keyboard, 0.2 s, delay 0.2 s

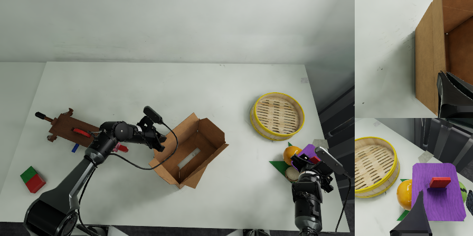R 461 770 177, 56 67 49, 65 1 -76, 60. L -66 763 275, 56 81 18, 63 -28 -72, 3. Camera 943, -1 91 43, 100 2 0

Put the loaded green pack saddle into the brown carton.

L> f1 s1 z33
